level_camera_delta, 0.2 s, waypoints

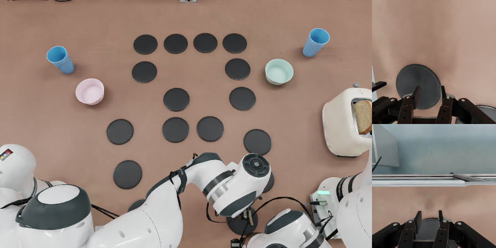R 197 1001 -51, 0 100 5, -100 1 -3, 36. L 177 994 65, 2 98 -21, 0 21 98, 42. Camera 1032, -1 93 36, 100 2 0

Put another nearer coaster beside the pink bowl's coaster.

R500500500499501500501 L501507502502500502500
